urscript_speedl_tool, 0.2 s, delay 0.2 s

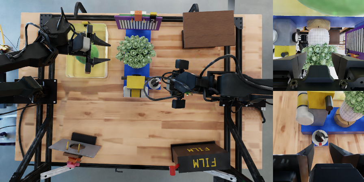R 115 614 52, -56 82 12, 7 -10 99, 30. L -127 595 175, 93 38 -3, 3 2 100, 51. Camera 737, -2 100 3, 100 2 0

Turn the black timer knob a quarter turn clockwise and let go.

speedl(in_tool([0.000, 0.000, 0.000, 0.00, 0.00, 0.00]), a=5) # right
rq_move(158) # right
speedl(in_tool([0.000, 0.000, 0.000, 0.00, 0.00, 0.00]), a=5) # left
rq_move(94) # left
